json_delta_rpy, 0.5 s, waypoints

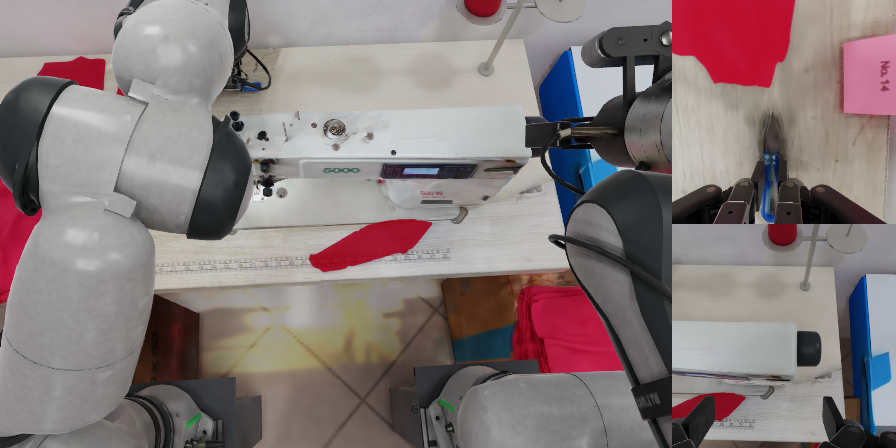R 344 -332 376, 46 0 -89, 1 -100 1, 89. L 684 151 22, 1 3 -100, 100 -2 1, 16. Camera 65 -8 908, 31 -4 -95, -6 -100 2

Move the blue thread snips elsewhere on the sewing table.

{"left": {"position": {"x": 5.5, "y": -5.7, "z": -8.1}, "rotation": {"roll": -1.6, "pitch": 0.6, "yaw": 0.6}, "grip": 0.38}}
